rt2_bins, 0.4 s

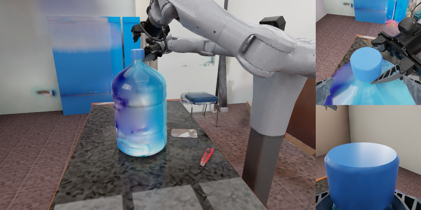R 590 -137 448, 63 73 -25, 76 -65 0, 54. L 564 -62 528, 29 -80 -53, -94 -34 0, 83. Camera 619 801 571, -12 -93 -34, -99 13 0

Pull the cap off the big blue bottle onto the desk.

0 128 128 130 129 126 129 198 137 108 115 128 128 128 0
